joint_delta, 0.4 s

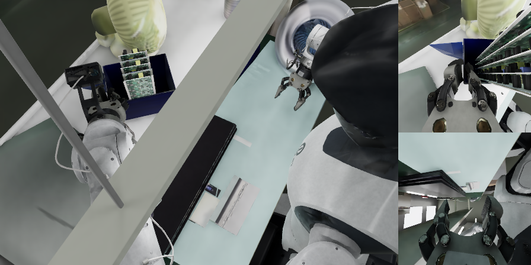R joints -66 23 31 -116 122 41 23, 227 -334 161, 12 65 -75, -98 18 1, 79. L joints -7 -42 -25 -88 -5 -6 -49, 585 110 522, 60 -67 -43, -72 -69 6, 3. Camera 169 409 1187, 23 -42 -88, -87 -49 0

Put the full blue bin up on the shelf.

R500500500500500500500501 L522499494502515500515497
